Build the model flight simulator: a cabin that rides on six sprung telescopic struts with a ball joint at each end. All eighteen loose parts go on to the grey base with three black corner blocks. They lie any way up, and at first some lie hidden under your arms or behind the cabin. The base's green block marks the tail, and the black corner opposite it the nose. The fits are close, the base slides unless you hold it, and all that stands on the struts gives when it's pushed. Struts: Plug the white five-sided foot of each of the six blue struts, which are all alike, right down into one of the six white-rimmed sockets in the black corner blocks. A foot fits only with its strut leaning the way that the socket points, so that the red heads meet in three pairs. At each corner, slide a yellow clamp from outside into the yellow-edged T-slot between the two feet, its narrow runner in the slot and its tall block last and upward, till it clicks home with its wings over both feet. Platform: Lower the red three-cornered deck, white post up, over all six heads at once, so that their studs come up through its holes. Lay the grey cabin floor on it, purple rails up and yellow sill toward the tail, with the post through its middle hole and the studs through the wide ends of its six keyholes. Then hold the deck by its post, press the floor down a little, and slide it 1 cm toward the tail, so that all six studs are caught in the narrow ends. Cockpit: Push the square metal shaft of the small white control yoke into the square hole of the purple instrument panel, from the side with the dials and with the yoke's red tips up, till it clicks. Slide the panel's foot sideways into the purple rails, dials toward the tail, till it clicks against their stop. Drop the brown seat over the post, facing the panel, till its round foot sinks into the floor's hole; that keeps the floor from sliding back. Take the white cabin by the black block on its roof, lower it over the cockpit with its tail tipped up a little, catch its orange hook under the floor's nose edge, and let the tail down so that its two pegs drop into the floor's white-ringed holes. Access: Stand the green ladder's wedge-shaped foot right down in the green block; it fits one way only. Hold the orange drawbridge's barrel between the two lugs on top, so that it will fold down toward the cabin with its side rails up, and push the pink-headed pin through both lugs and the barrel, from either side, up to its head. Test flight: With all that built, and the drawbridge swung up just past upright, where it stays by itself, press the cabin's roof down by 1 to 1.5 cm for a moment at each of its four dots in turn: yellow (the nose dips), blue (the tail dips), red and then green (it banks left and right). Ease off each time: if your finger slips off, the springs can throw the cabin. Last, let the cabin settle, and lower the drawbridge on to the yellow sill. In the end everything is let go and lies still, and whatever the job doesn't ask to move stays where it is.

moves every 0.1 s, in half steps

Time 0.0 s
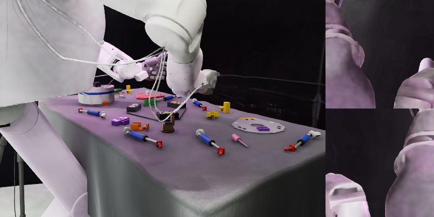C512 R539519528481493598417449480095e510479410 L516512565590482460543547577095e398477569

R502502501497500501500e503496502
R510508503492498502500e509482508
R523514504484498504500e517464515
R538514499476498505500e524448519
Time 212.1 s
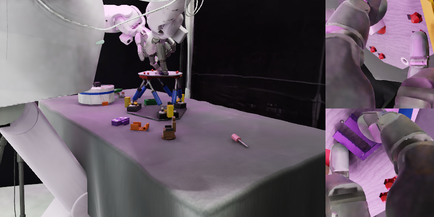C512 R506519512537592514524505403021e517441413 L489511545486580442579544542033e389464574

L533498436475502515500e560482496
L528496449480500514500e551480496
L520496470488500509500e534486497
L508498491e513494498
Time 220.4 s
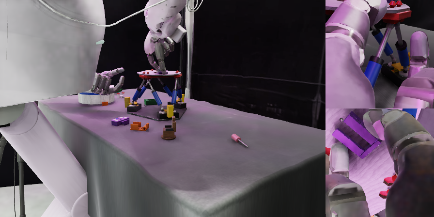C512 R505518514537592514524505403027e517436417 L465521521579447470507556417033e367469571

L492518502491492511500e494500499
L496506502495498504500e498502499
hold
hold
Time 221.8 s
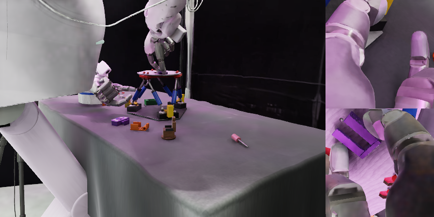C512 R505518514537592514524505403028e517436417 L476537505594485468474533409033e390469572

L512544433487522553500e596476491
L502540438492520553500e594468486
L493534449496520551500e587464482
L487526462499518546500e578462479
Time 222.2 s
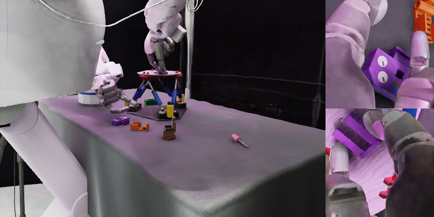C512 R505518514537592514524505403028e517436417 L476546493587520455452512413033e409463569

L486520473502512540500e567462477
L487516483501510533500e554466479
L491510492502508524500e538476483
L495504497501504514500e521484489
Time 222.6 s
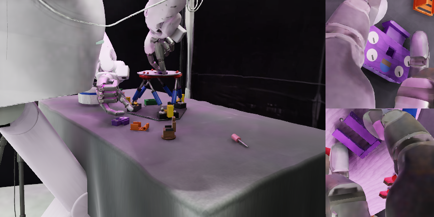C512 R505518514537592514524505403028e517437417 L473549490577540450445501417033e419456565

Le508494495
hold
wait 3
R492480498503498506500e500504484
R481444489506494517500e498508452
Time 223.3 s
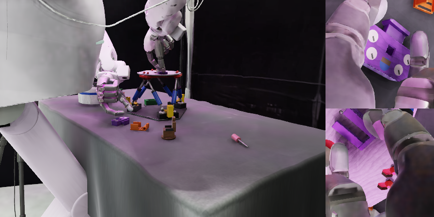C512 R503514514533593516525508404028e517437415 L473549490576540449445500417033e420456565

R482438487507492520500e497510447
R494470494504496509500e499506474
R499496497
hold
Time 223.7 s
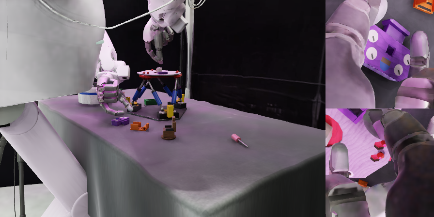C512 R501509512526595519527511404028e517438409 L473549490576540449445500417033e420456565

hold
hold
L496504495500498500540
L492508493500498500540
L491510495500500500530
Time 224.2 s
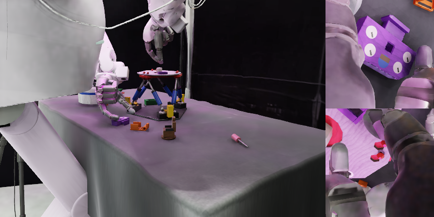C512 R501509512526595519527511404028e517438409 L472550489576540450445500416074e419457565

L491510495500500500516e475528511
L493508496500500500507e469532514
L494508499500498500496
L495506497500500500495
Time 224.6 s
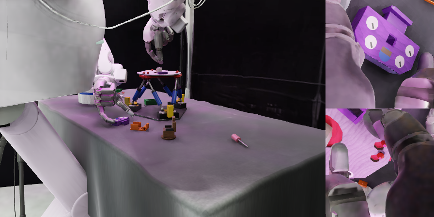C512 R501509512526595519527511404028e517438409 L471552488577541450446499416084e416461567

L496506500
L496506500e480520507
L495506497e474524508
L496506500
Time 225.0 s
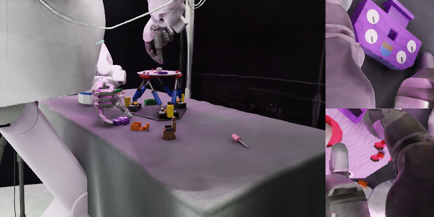C512 R501509512526595519527511404028e517438409 L470553488576541450445499416083e413464567

L496506500
L496506500
hold
L501504498501500498490e482516503
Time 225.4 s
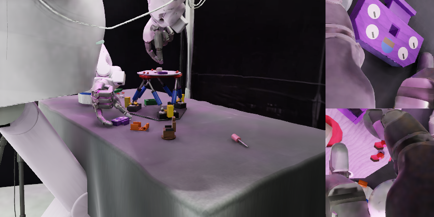C512 R501509512526595519527511404028e517438409 L469554488576540450445499416079e413465567

L503506499501500498490e482522503
L502506501
L503504499500500500492
L501504498500500500491
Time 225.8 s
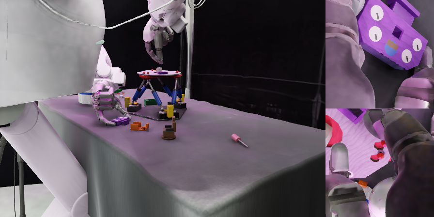C512 R501509512526595519527511404028e517438409 L469555488576540450445500416066e411468567

L500502500500500500460
L500500500500500500460e485514503
L500500500500500500460e485514503
L499502502500500500460
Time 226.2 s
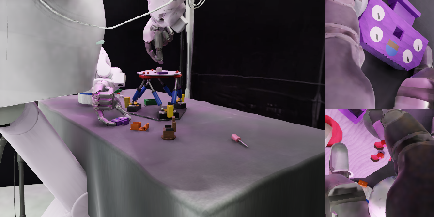C512 R501509512526595519527511404028e517438409 L469555487576540450445499416063e409470567

L500500500500500500460
hold
hold
hold
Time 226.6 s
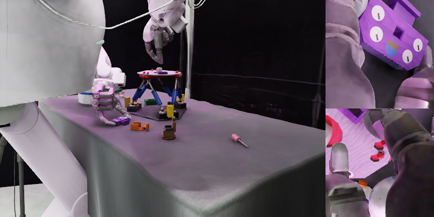C512 R501509512526595519527511404028e516438408 L469555487576540450445499416063e409470567

hold
hold
R509494493499508506500e500506488
R524478470494528522500e496518460
R538462443489546538500e488528430
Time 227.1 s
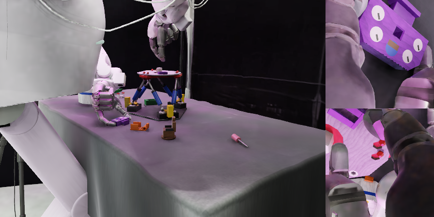C512 R505505508517598512511510401028e516441403 L469555487576540450445499416063e409470567

R539456426488550544500e480532416
R530458425487542541500e478528424
R517472447491526527500e482516452
R508490479498510511500e492504482
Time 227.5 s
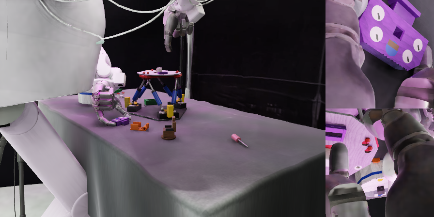C512 R510498495494600503484502401028e512445390 L469555488576540450445499416063e409470567

hold
hold
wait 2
L508494507
L516488512
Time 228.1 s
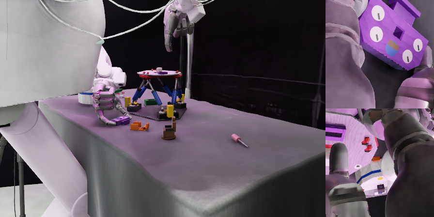C512 R510498495493600503484502401028e512445389 L470555488576541450445499416063e409469568

L514490508
L506490513
L507486520e479500508
L505490515e477506507
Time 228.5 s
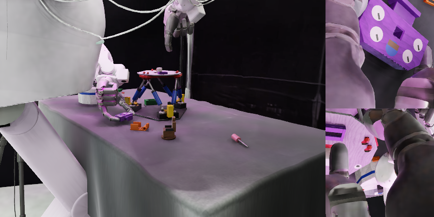C512 R510498495493600504484502401028e512445389 L472552491576541450445499416063e407468569

L501490514
L502484520
L505488515
L500488512
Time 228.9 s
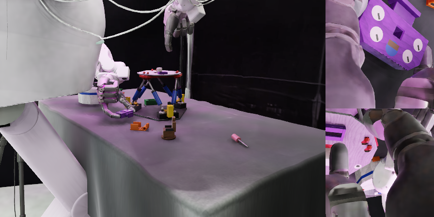C512 R510498495493600504484502401028e512445389 L472550495576541450445499416063e405467570

L494482518
L497488512
L500496504e489504503
Le490508501
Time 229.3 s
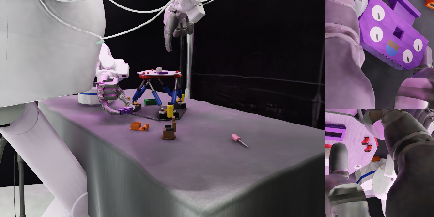C512 R510498495493600504484502401028e512445389 L472548497576541450445499416063e402466571

hold
hold
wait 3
L515484490502504492490e505498499
L547442467509516468490e516494496
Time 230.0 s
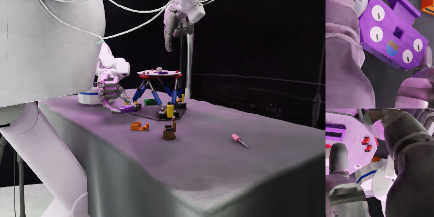C512 R510498495493600504484502401028e512445389 L475544495577536448442505418063e403466571

L575398444516528445490e527490493
L581374434518532434490e533486492
L569378438515528439490e530488492
L541418459510518459490e520492493
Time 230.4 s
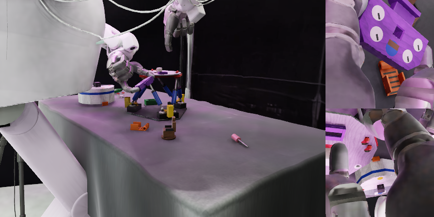C512 R510498495493600504484502401028e512445389 L490520482575509434437541434063e409464569

L514470485505506484490e508496498
L501496498
hold
hold
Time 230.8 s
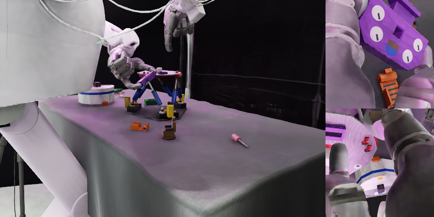C512 R510498495493600504484502401028e512445389 L491518481574507433438545436063e408464569

hold
L506490513499496495490e485504505
L514466548500486481490e447516515
L517444596506474466490e401526523
L512436637514464457490e371522522
